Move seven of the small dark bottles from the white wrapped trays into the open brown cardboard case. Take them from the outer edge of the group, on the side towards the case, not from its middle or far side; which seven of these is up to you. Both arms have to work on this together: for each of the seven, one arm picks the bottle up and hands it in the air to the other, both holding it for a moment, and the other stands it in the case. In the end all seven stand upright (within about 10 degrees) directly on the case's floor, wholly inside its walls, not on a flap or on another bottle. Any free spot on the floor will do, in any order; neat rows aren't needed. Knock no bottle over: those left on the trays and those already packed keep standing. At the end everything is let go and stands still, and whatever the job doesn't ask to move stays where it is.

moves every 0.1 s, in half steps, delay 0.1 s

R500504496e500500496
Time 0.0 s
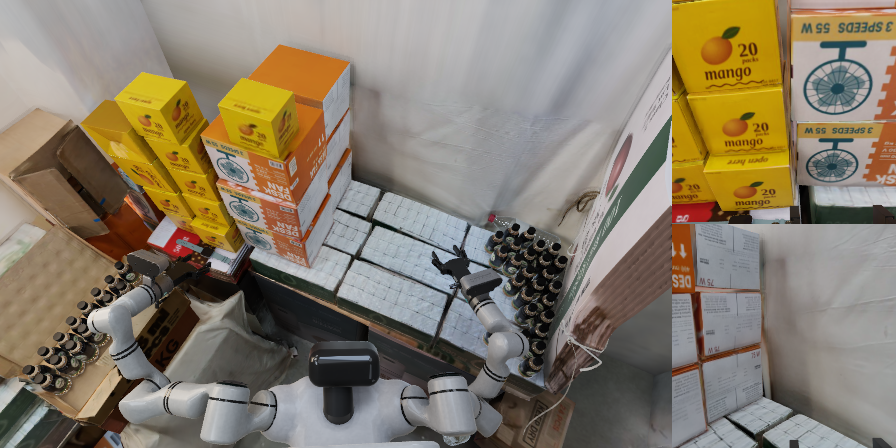C557 R576763397470527592595500531065e583780291 L394764390532558575592499461065e386753296

R501514488498496498500e504498482
R500528476496492496500e509496467
R506542462494492495500e511494449
R509552449492492497500e511490431
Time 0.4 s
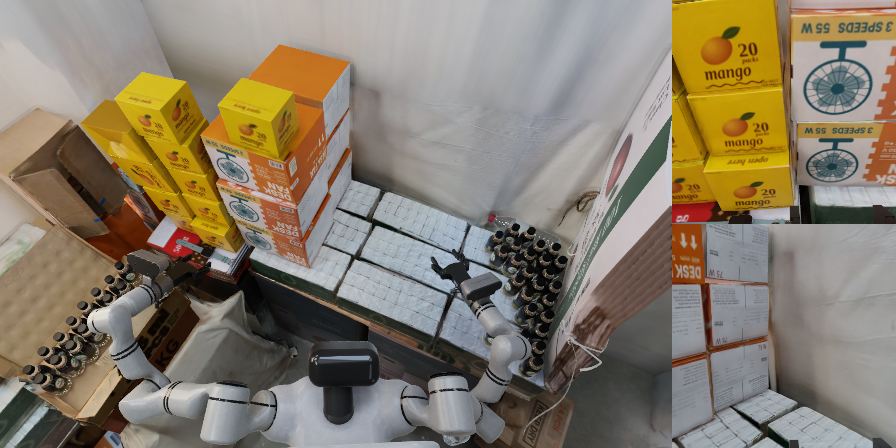C557 R575767393467529590594498535065e584780286 L394764390532558575592499461065e386753296

R515558435492490497500e510484419
R520558424492492499500e509476408
R525554416492496503500e502468400
R531548409493500505500e497458395
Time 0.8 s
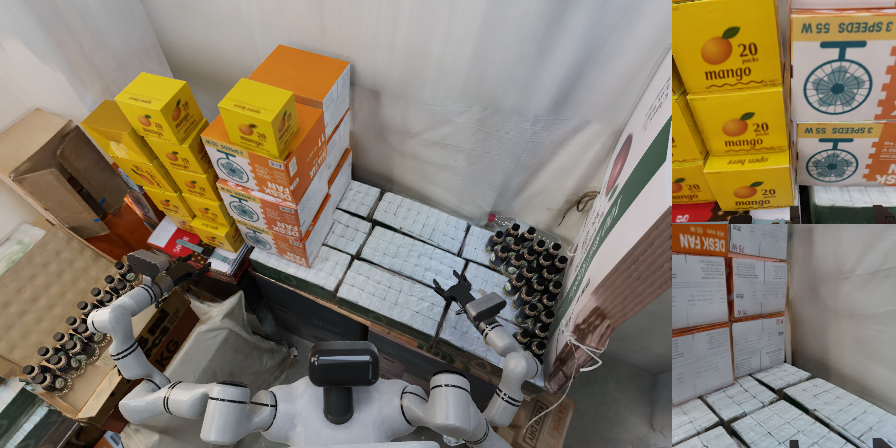C557 R577778380461534586591498542065e586776270 L394764390532558575592499461065e386753296

R542540404495506508500e489448392
R552534401497512508500e480440395
R562526400497518508500e472432403
R571520399495524508500e467426410
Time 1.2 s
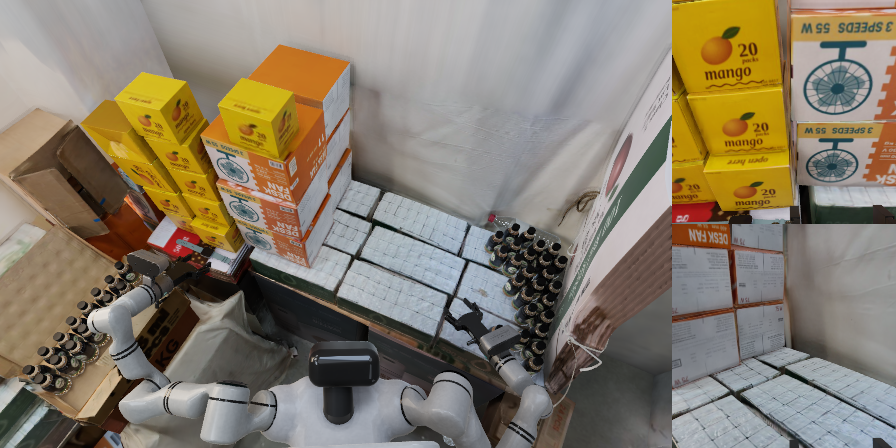C557 R585785361463533587592502538065e582766249 L394764390532558575592499461065e386753296

R579514399496530504500e460422420
R583510400496534502500e455422429
R583508400496536500500e456424441
R580508402494534497500e456428453
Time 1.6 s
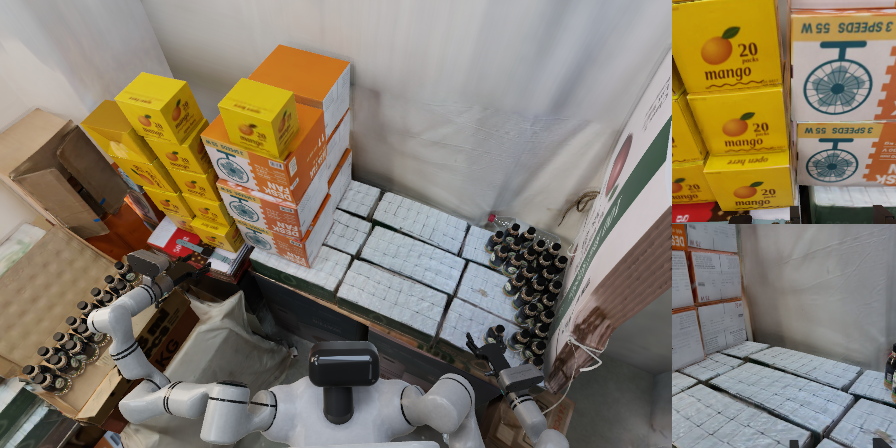C557 R600787341481534592598504519065e575751234 L394764390532558575592499461065e386753296

R572506409492532495500e461436466
R560502422492528495500e466446474
R544502440494522495500e476460483
R526502462496512498500e487476491
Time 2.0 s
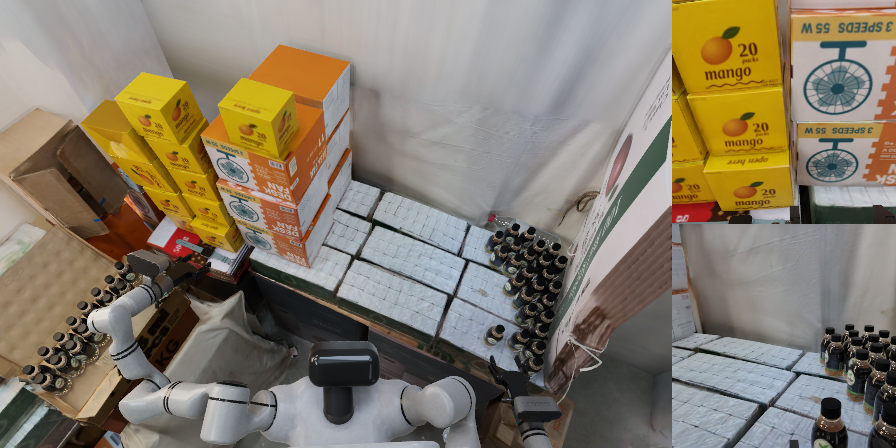C557 R614788324501538593600501498065e568740227 L394764390532558575592499461065e386753296

R510502483e496490498
R502500496
hold
hold
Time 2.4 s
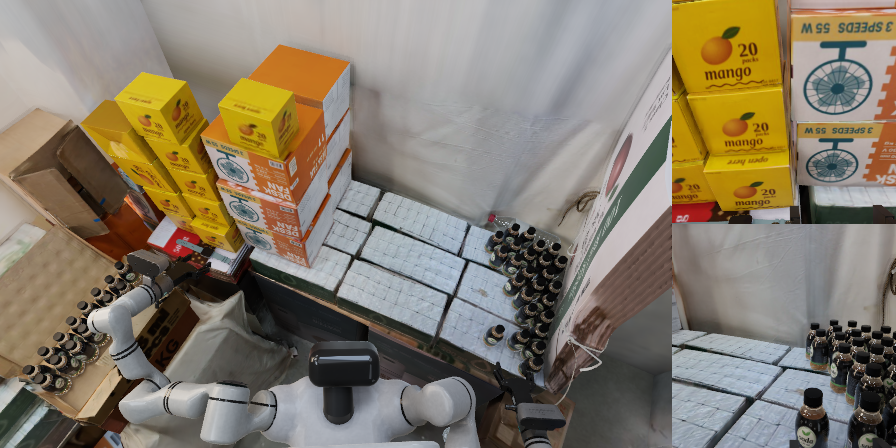C557 R616788321505539592600500495065e567737226 L394764390532558575592499461065e386753296

hold
R499500508500500500494
R500500518500500500494
R498502536
R499502550
R498504558
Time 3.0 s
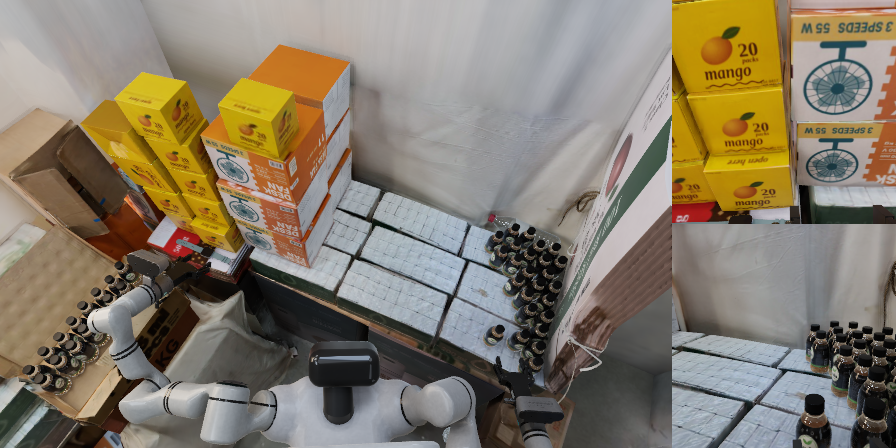C557 R616789326505539592600501494059e568738227 L394764390532558575592499461065e386753296

R500506558
R501516554
R501524552
R501534548
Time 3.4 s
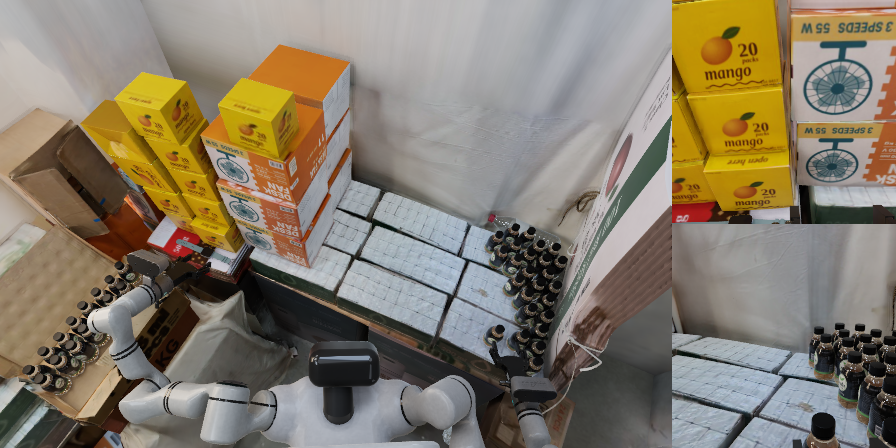C557 R616791337505539592600501494059e574740229 L394764390532558575592499461065e386753296

R502540544
R504542541
R502540540
R501530530
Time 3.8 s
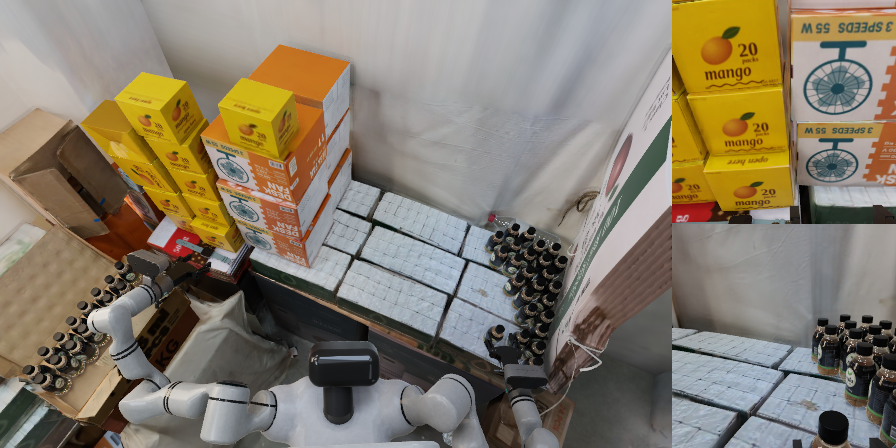C557 R616799345505539592600500495059e579747233 L394764390532558575592499461065e386753296

R500520520
R501510508500502498460
R500504504498502498460
R500500500500500500460
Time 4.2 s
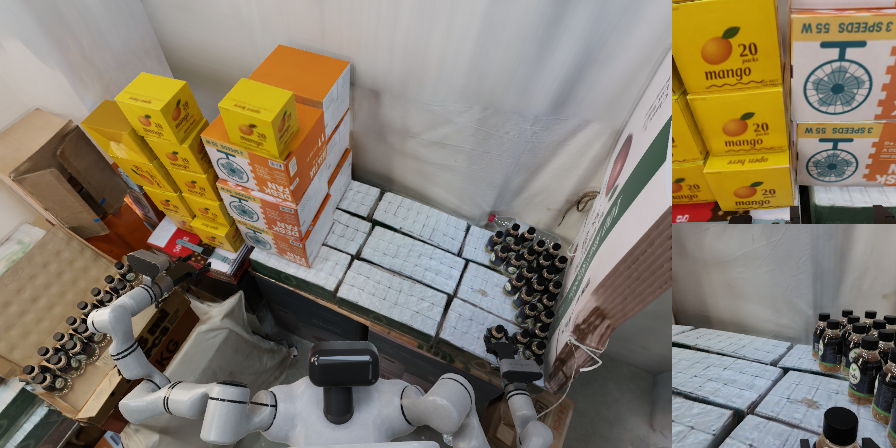C557 R617803349506539592600500494045e581750236 L394764390532558575592499461065e386753296

R500500500500500500460
R500500500500500500460
R500500500500500500460
R500480500
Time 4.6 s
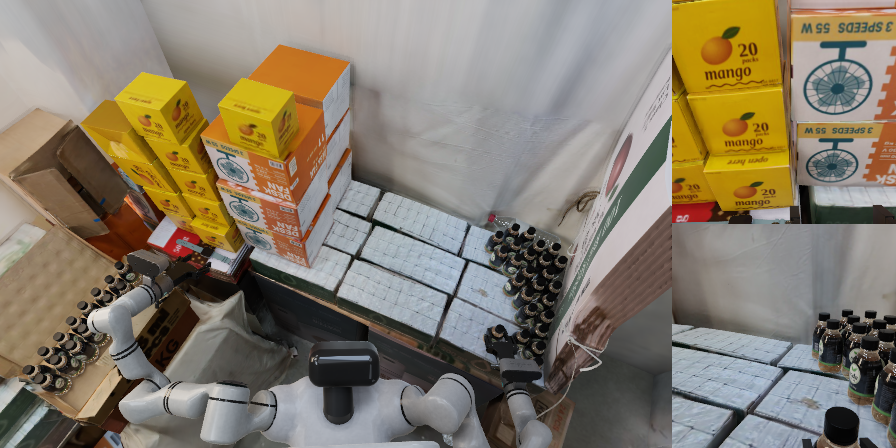C557 R617803349506539592600500494043e581749235 L394764390532558575592499461065e386753296

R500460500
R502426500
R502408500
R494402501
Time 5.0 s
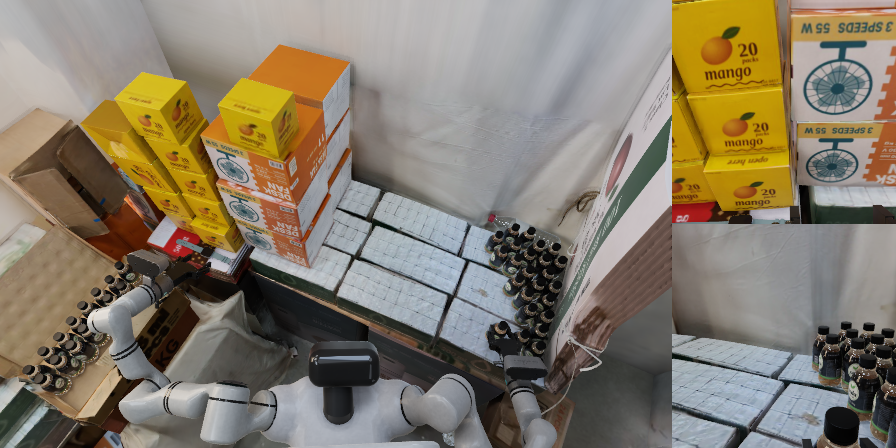C557 R616792349505539592600501494039e582743233 L394764390532558575592499461065e386753296

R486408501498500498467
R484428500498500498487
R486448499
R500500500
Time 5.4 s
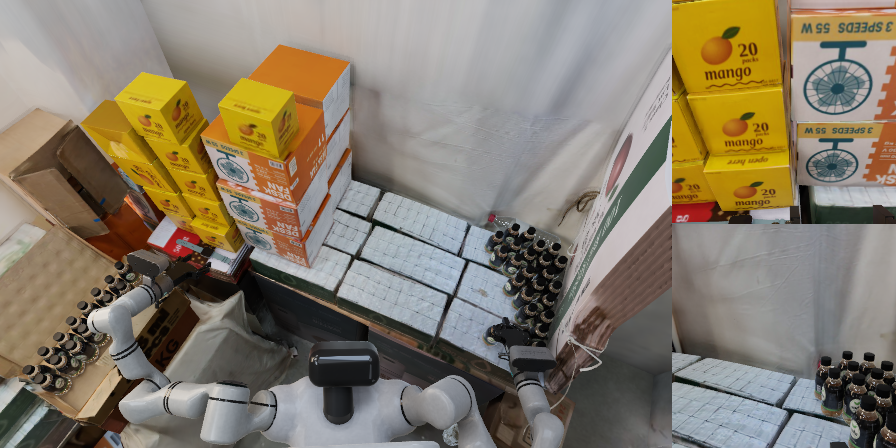C557 R614775350506539592600500494000e583729230 L394764390532558575592499461065e386753296

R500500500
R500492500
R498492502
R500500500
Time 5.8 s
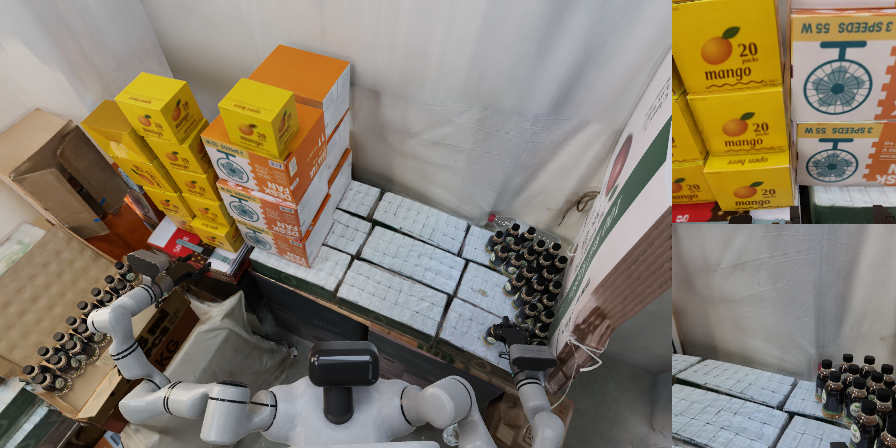C557 R613773350506539592600500494000e583727230 L394764390532558575592499461065e386753296

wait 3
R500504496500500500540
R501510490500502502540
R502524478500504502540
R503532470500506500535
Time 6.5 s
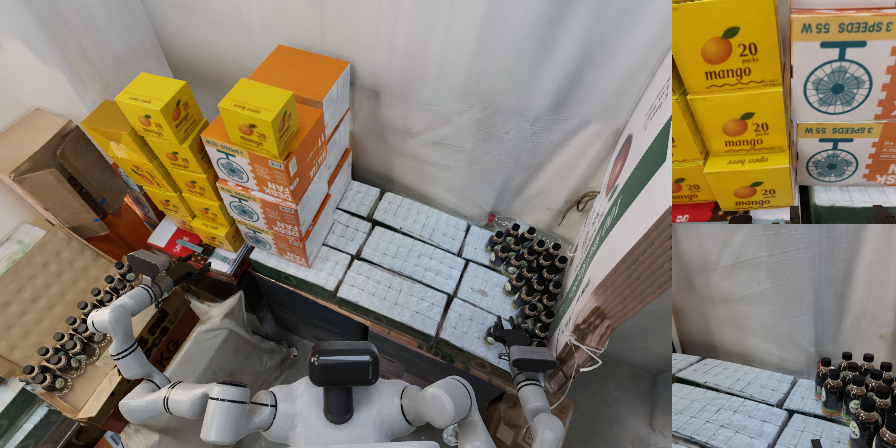C557 R613775348506539592600500493035e581728229 L394764390532558575592499461065e386753296

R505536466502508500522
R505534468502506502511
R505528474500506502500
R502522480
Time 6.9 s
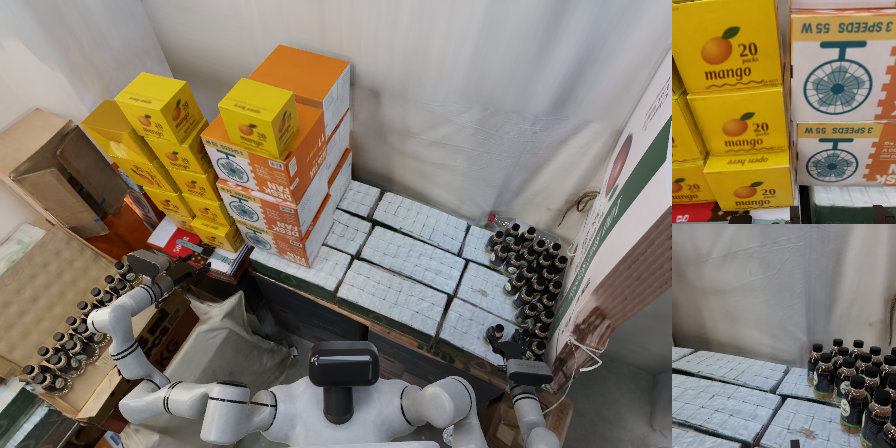C557 R614782342510539592599500489063e575733228 L394764390532558575592499461065e386753296

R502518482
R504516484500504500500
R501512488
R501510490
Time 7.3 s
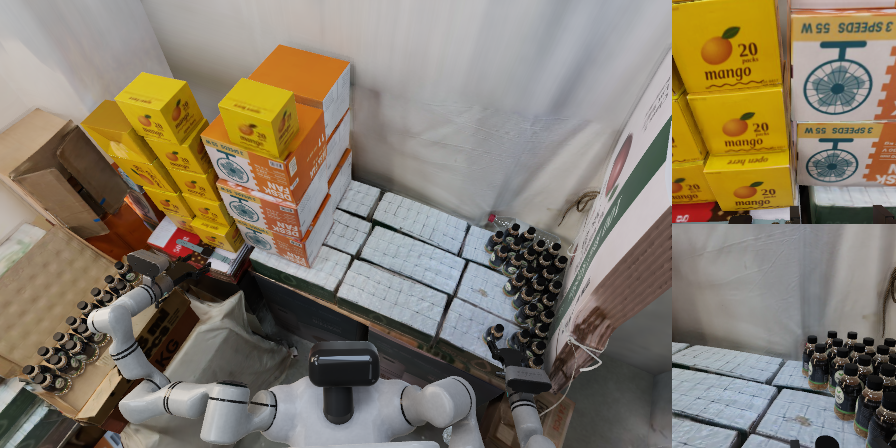C557 R615785339512539591599500487063e571736227 L394764390532558575592499461065e386753296

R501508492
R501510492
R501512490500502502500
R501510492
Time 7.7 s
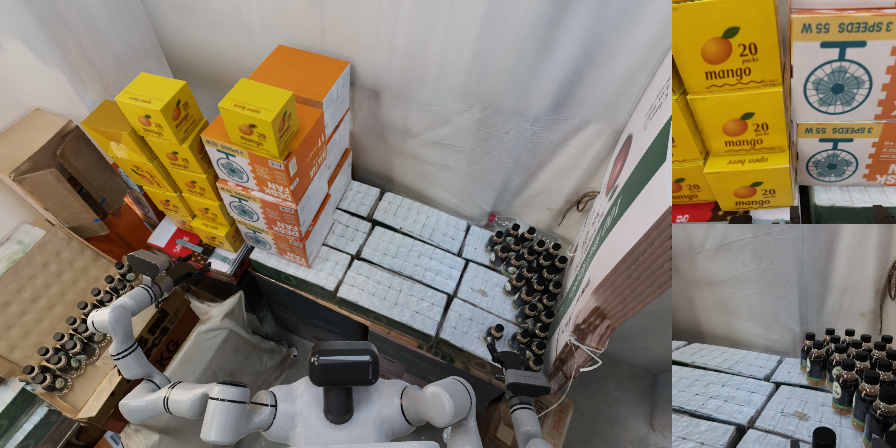C557 R615787337512539591599500487063e570737227 L394764390532558575592499461065e386753296

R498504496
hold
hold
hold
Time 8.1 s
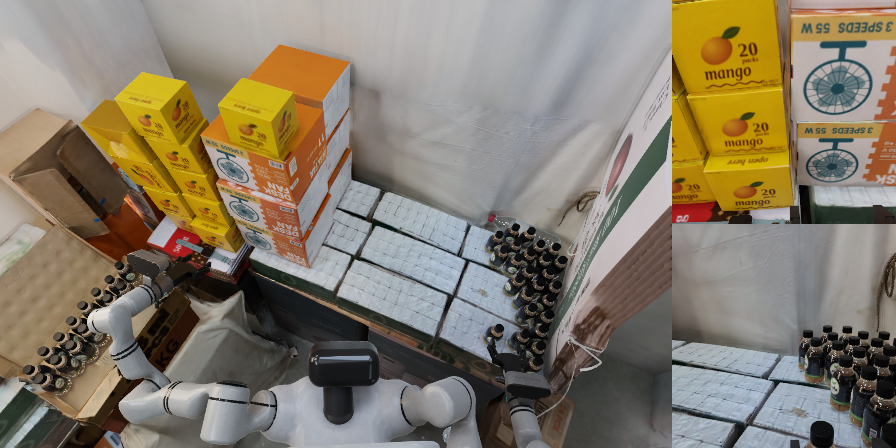C557 R615788336513539591599501486063e569737227 L394764390532558575592499461065e386753296

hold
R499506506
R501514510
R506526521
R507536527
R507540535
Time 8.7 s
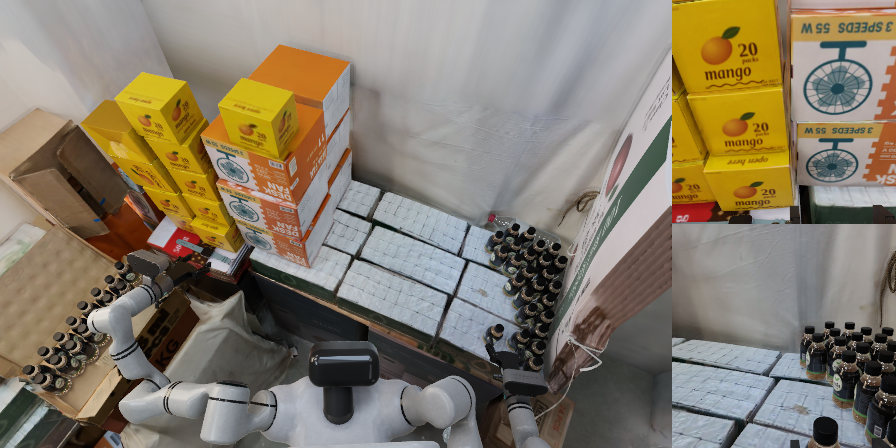C557 R615792339512540591599501486063e571740228 L394764390532558575592499461065e386753296

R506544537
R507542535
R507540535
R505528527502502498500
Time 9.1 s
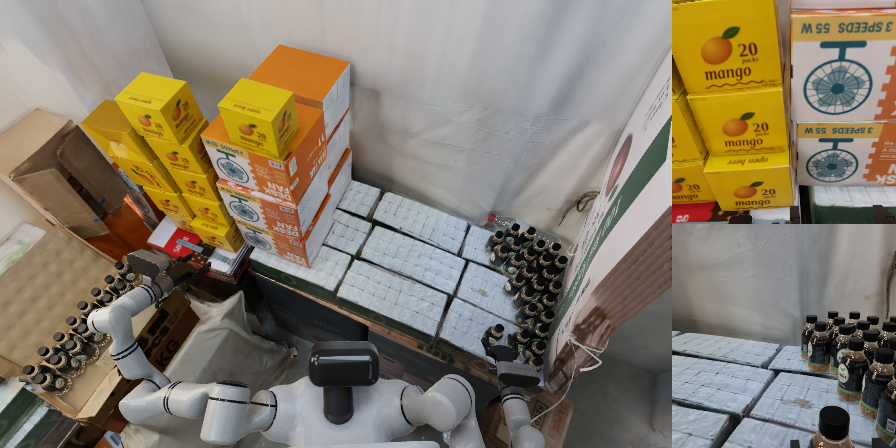C557 R616801346512540591599501486063e575747232 L394764390532558575592499461065e386753296

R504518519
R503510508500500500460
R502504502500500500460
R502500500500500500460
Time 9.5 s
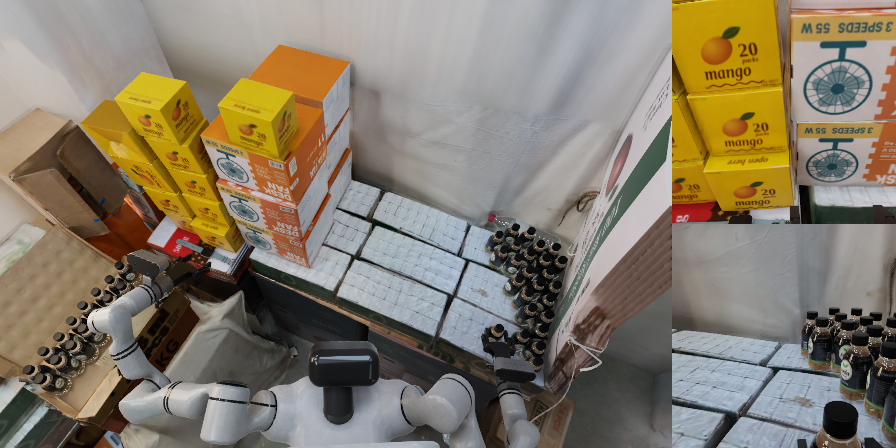C557 R616804349513539591599500486048e577751235 L394764390532558575592499461065e386753296

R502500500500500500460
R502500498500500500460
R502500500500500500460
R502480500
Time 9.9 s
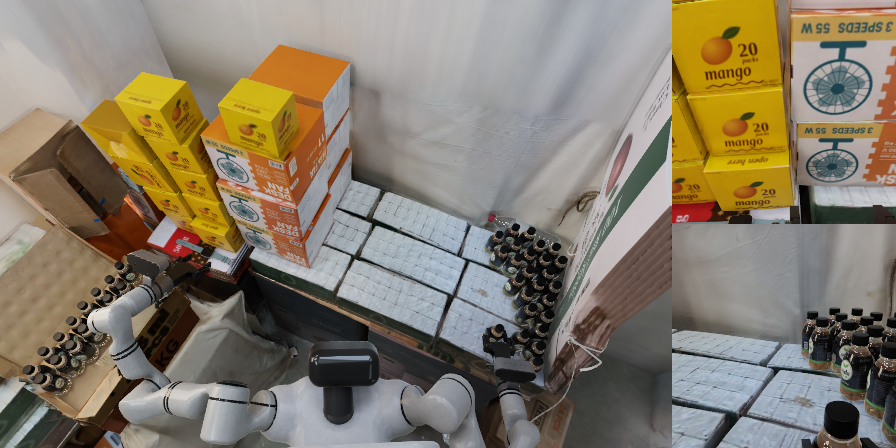C557 R616804349513539591599500486045e577751234 L394764390532558575592499461065e386753296

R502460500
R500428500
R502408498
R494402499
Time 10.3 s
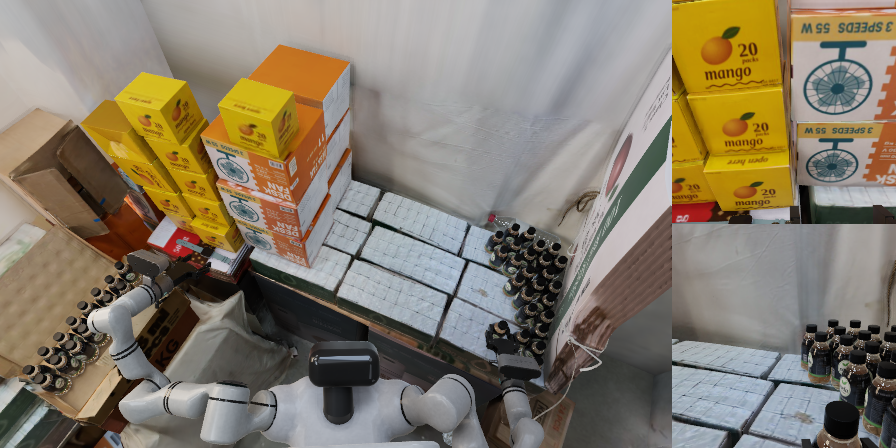C557 R616793349513538591599501486045e579743232 L394764390532558575592499461065e386753296

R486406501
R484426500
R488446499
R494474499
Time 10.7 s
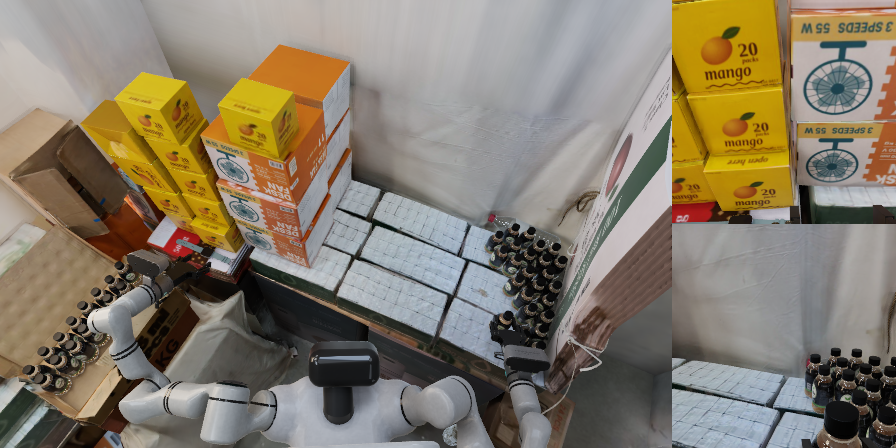C557 R614776349513538591599500486045e581729229 L394764390532558575592499461065e386753296

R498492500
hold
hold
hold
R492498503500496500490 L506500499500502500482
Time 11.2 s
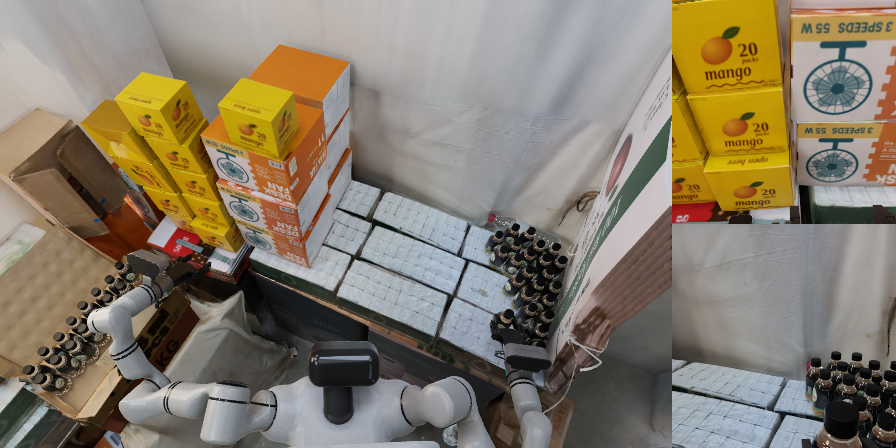C557 R613774349513539591599500486045e581726229 L394764390532558575592499461065e386752296

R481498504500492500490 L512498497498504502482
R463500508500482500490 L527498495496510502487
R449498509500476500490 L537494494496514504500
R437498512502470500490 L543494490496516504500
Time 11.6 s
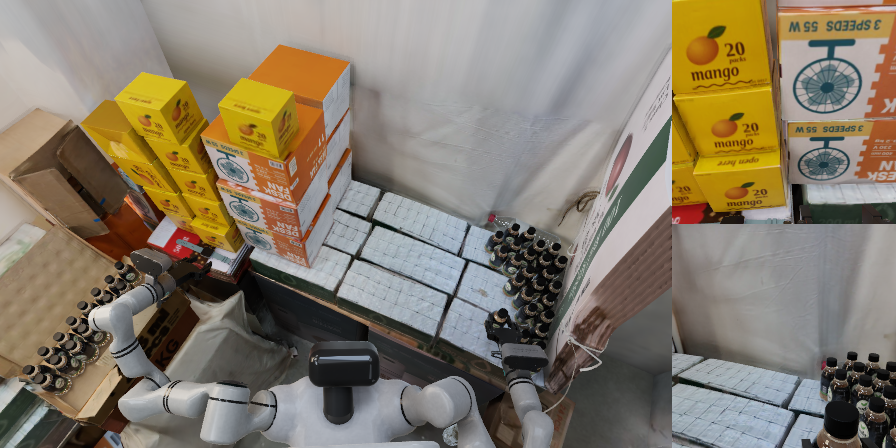C557 R608774350505539592600500495045e582726229 L398764389535560572590499457047e385751297

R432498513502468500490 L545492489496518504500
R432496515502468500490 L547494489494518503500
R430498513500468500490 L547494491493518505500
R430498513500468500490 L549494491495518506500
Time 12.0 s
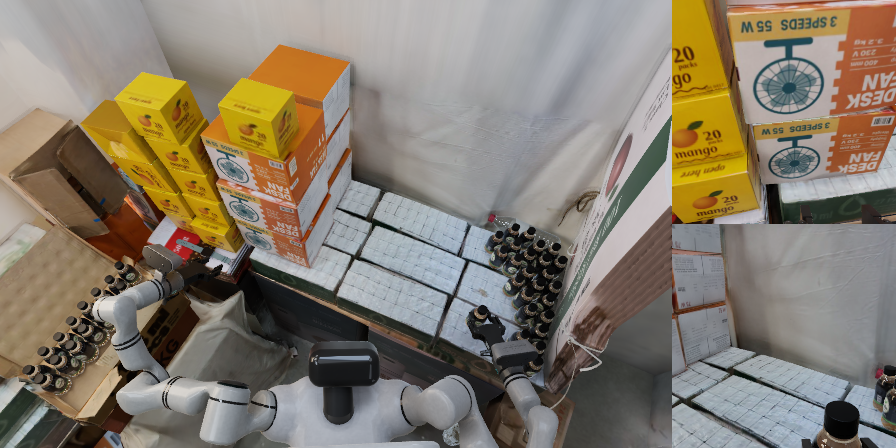C557 R594774353484539591599500517045e586728232 L407763387541564565585499447047e385749300

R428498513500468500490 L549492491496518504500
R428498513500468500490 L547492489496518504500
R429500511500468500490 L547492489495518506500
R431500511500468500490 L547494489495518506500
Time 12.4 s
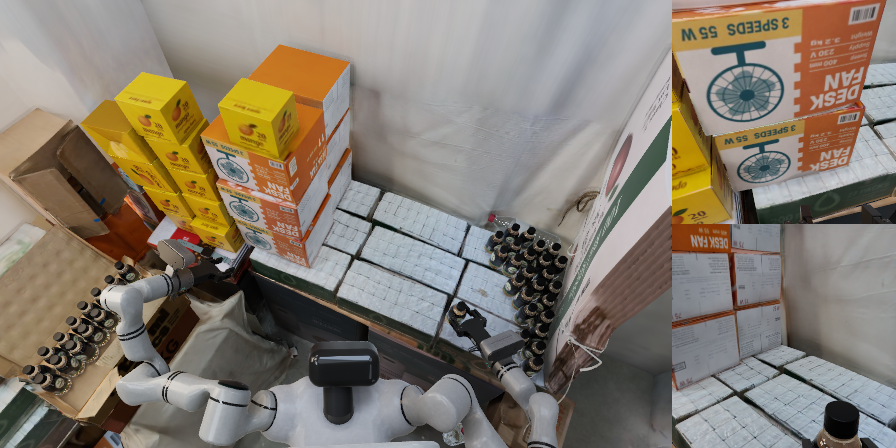C557 R580774355465539585592500538045e593729236 L417762385547567557577500437047e385746305

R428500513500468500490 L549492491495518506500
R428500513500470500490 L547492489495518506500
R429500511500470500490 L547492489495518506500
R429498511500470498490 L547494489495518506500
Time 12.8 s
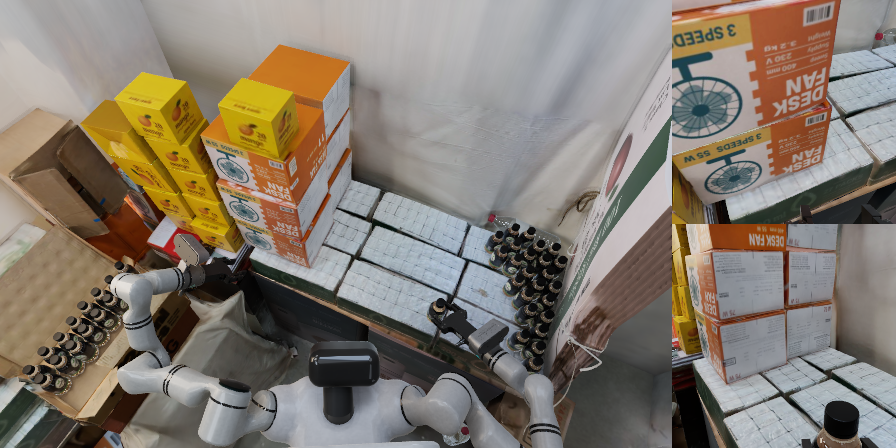C557 R566774357447539576582501557045e602730244 L426761383551571548569500427047e386742310

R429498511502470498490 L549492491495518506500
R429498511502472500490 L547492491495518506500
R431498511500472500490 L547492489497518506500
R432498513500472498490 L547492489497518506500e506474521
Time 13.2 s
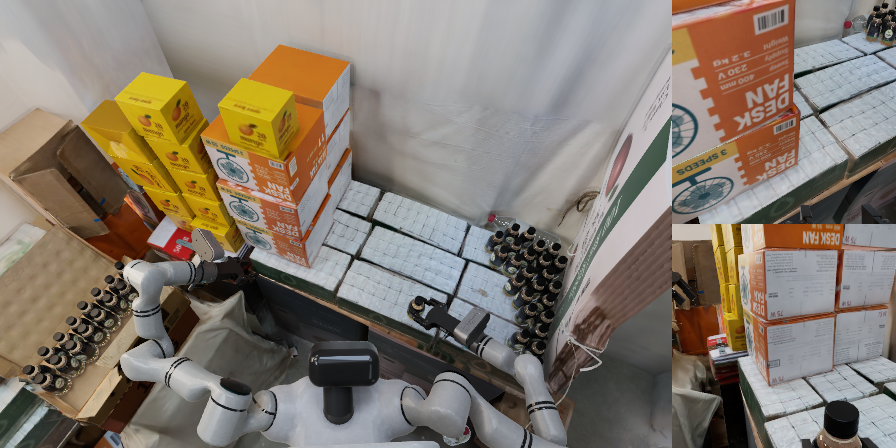C557 R551774359433539563569501572045e610732255 L436760381554574539559500419047e388739316

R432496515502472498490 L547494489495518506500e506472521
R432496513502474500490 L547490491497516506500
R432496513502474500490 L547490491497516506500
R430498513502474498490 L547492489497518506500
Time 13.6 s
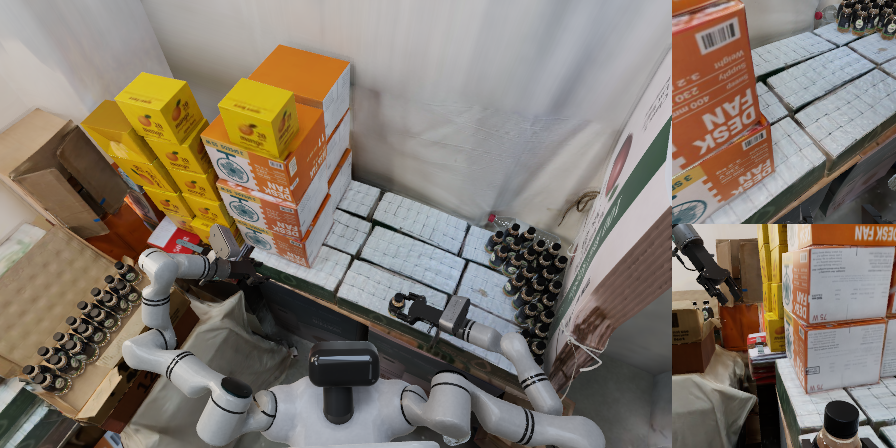C557 R537774361422539550554501584045e616734271 L446758378555578531549500413047e390734321

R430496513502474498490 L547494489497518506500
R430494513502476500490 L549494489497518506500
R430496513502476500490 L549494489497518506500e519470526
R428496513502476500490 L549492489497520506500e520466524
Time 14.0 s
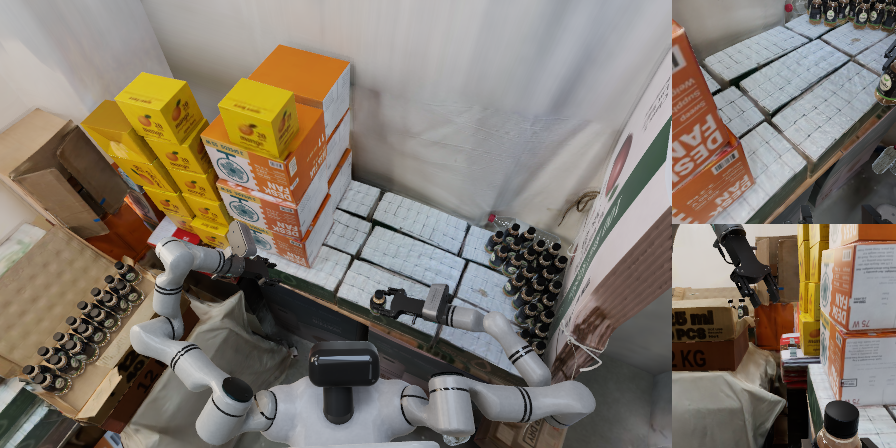C557 R524774364415539536539501592045e618736288 L455758376555581522538500407047e395730327

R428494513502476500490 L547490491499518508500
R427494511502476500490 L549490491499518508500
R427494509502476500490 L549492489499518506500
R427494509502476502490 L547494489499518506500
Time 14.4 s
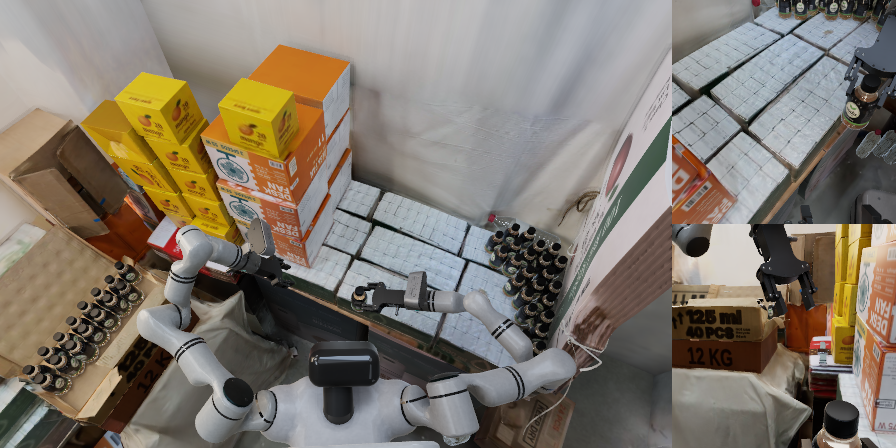C557 R510774366411540522524500597044e615739306 L465756374553584514526500403047e400725333

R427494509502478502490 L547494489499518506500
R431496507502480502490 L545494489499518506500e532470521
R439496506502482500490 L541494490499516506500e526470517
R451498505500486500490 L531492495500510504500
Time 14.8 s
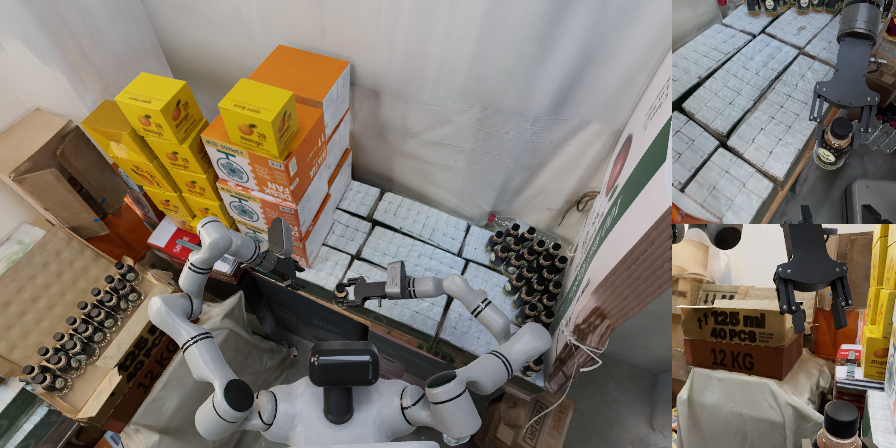C557 R497774369408539509510500600044e607742321 L473756371550586507514500401047e406721338

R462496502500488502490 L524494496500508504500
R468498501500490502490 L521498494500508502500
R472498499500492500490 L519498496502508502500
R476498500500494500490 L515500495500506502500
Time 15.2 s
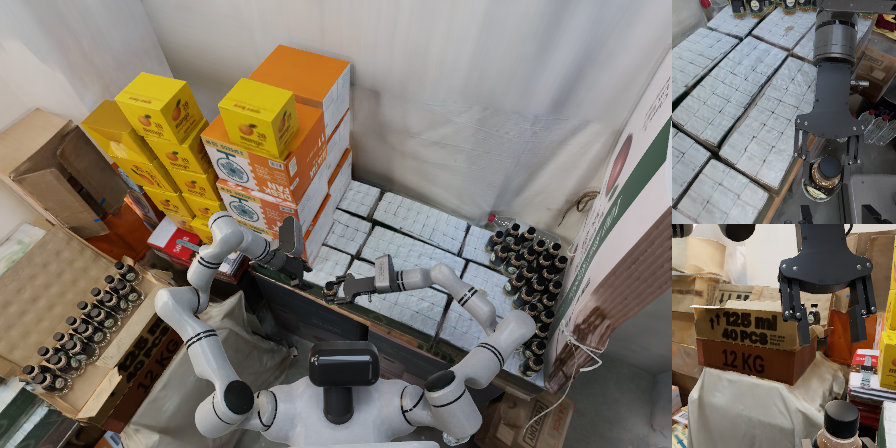C557 R490774370408539503503500600044e601743328 L478755371549587504508500400047e411717340

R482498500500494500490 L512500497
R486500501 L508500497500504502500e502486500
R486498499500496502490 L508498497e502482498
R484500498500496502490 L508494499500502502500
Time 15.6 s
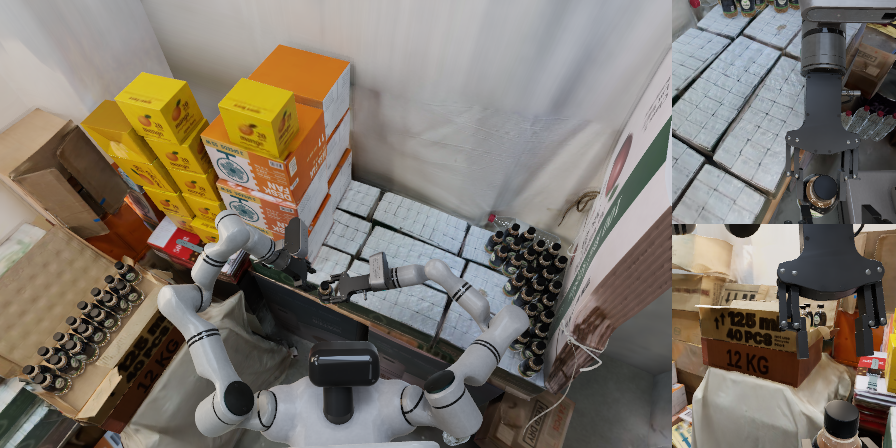C557 R487774370408539500500499600044e598743331 L480755370548588502505500400047e412716341

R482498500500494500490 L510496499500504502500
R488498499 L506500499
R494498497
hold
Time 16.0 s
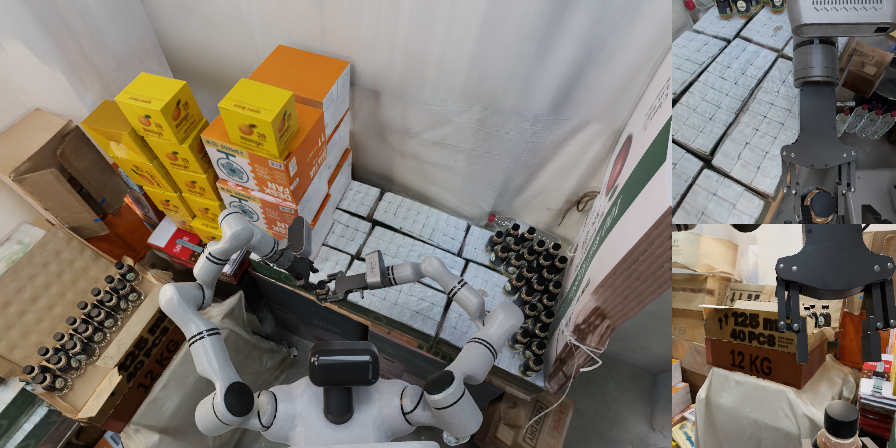C557 R485774371408539498497499600044e596743333 L482754370547588501503500400047e414715341

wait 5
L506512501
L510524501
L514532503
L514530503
